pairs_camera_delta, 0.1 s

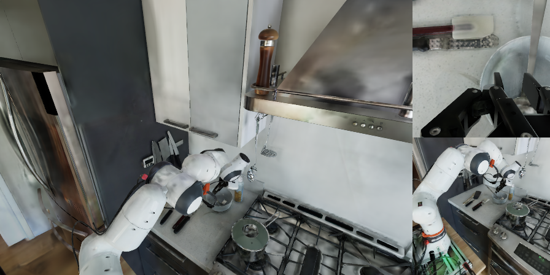R 55 338 1246, -44 68 59, 56 -31 77, 32. Camera 988, 0 -90 -44

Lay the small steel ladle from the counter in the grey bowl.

position x=-14 y=+2 z=-17 rotation rx=+1.6 ry=-0.4 rz=-0.3 grip=+1
